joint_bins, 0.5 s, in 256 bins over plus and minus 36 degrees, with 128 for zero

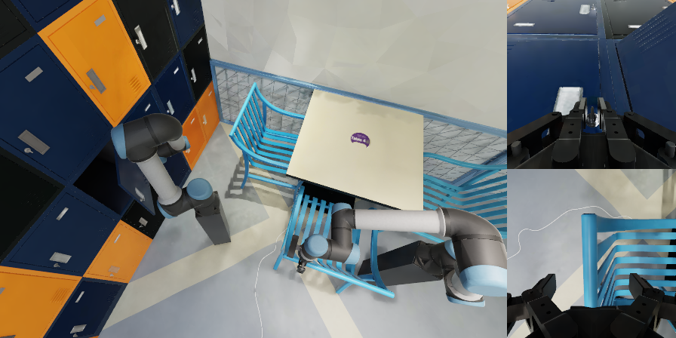R joints -157 -60 84 -114 -90 10, -180 52 127, 0 0 -100, 99 -10 0, 85. L joints -74 -74 138 -178 -69 141, 207 1092 56, 5 53 -85, -100 8 -1, 13. Camera -404 227 1270, 48 12 -87, 25 -97 0

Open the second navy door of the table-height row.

128 128 128 128 128 128 255 110 117 137 148 143 89 1
